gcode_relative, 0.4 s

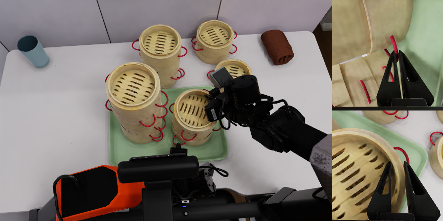R 304 -157 150, 69 39 -61, 50 -87 0, 15. L 198 -51 34, 86 -13 -50, -48 12 -87, 4. Camera -31 -15 832, 41 -1 -91, -7 -100 -2

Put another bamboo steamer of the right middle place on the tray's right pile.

T1 G91 G1 X-0.7 Y0.0 Z-5.4 A-1.6 B2.9 C-0.4 S0.0
T2 G91 G1 X0.0 Y0.0 Z0.0 A0.0 B0.0 C0.0 S0.0
